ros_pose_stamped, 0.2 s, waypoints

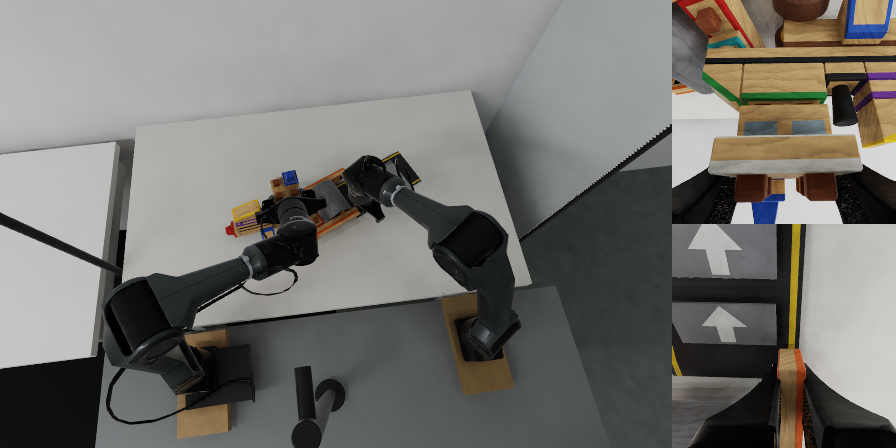R 339 -91 34, 2 2 -100, -89 -45 -3, 16. L 321 82 169, 73 17 -66, -18 98 5, 63. Camera -46 -5 908, 37 -2 -93, -9 -100 -2
right_pose: {position: {x: 0.3391, y: -0.0915, z: 0.0335}, orientation: {x: -0.851, y: 0.524, z: -0.002, w: 0.015}}
right_gripper: {position: 0.0155}
left_pose: {position: {x: 0.3209, y: 0.0818, z: 0.1691}, orientation: {x: -0.074, y: 0.908, z: 0.061, w: 0.407}}
left_gripper: {position: 0.0631}

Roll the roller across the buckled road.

right_pose: {position: {x: 0.3391, y: -0.0915, z: 0.0335}, orientation: {x: -0.852, y: 0.523, z: -0.001, w: 0.013}}
right_gripper: {position: 0.0000}
left_pose: {position: {x: 0.3140, y: 0.0882, z: 0.1343}, orientation: {x: -0.073, y: 0.929, z: 0.084, w: 0.352}}
left_gripper: {position: 0.0217}
